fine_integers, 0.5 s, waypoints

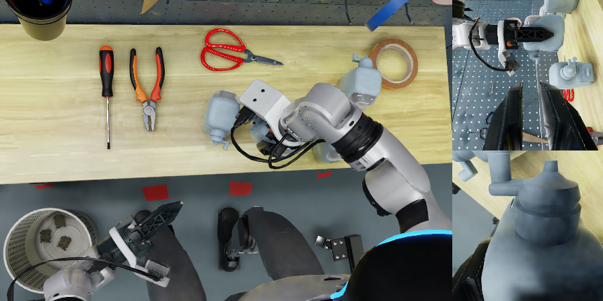R 255 -26 98, 0 1 -100, 76 -65 -1, 60. L 131 147 142, 59 -80 0, 0 0 -100, 14. Camera 148 202 876, 10 -18 -98, 0 -98 18
25549,-2587,9836,-28453,-13081,-103,5991,13097,14690,14249,-6111,18526,-18595,1413

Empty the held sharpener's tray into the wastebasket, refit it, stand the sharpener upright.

26048,-4617,7603,-30644,-6814,224,1966,13097,14689,14249,-6113,18543,-18585,1522
